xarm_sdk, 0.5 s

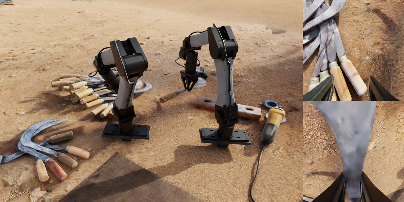R 287 -74 133, -20 3 -98, -85 -49 16, 24. L 211 276 131, 43 -28 -86, -56 -83 -1, 51. Camera -742 54 701, 84 6 -54, 7 -100 0
right.set_servo_cartesian([286.9, -73.9, 132.7, 170.9, 7.3, -61.1])
right.set_gripper_position(207)
left.set_servo_cartesian([210.6, 275.5, 131.1, -179.1, -30.6, -34.4])
left.set_gripper_position(445)

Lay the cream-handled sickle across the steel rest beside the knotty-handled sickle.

right.set_servo_cartesian([271.2, -158.1, 122.5, 172.5, 2.7, -57.1])
right.set_gripper_position(0)
left.set_servo_cartesian([194.5, 355.1, 107.5, -180.4, -14.6, -29.0])
left.set_gripper_position(446)
